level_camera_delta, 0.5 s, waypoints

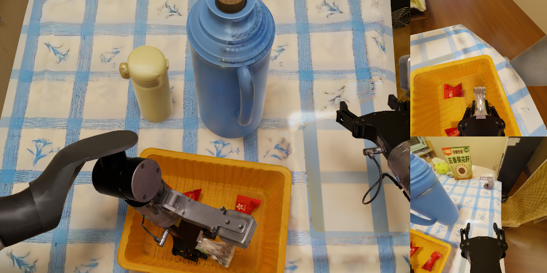R 230 664 316, -10 57 82, 99 0 13, 71. L -36 826 131, 39 89 -23, -38 -7 -92, 31. Camera 849, -4 93 38, 100 4 0

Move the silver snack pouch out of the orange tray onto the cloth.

L488430504500500500496
